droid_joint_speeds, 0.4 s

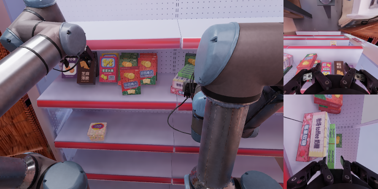R joints 90 -85 147 -232 -102 93, 493 -207 98, 96 -22 -16, 16 -4 99, 55. L joints 71 -126 113 -104 -82 -15, 377 333 206, 48 -1 -88, 2 100 -1, 87. Camera -344 -3 540, 83 10 -54, 9 -99 -4

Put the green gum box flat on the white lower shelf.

[0.01, -0.01, 0.01, -0.06, -0.01, -0.01, 0.98, 0.00, 0.00, 0.00, 0.00, 0.00, 0.00, 0.00]
